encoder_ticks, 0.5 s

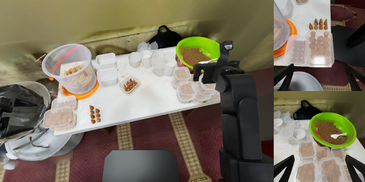R joints -1 10 -3 -116 -4 2 59, 548 -258 249, 85 -6 -52, 1 -99 12, 99. L joints 59 -79 -106 76 20 -43 36, 377 451 146, 17 -68 -71, -97 -26 1, 99. Torso joints 0. Base. Camera 218 25 623, 50 0 -87, 0 -100 0
2031,2158,2018,727,2005,2066,2719,99,2714,1145,843,2908,2270,1554,2460,99,0,0,0,2048

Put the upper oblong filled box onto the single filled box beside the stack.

done
